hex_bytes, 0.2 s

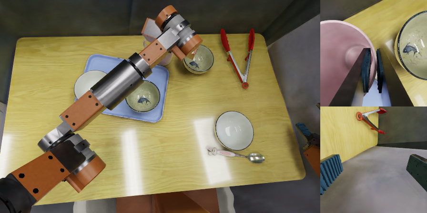R 484 490 133, -7 39 92, -3 -92 39, 88. L 88 546 392, 19 90 40, 91 -1 -41, 7. Camera 629, 7 95 31, 100 -7 0

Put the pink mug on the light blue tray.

8008008008008008000008047F576E800800800FFF
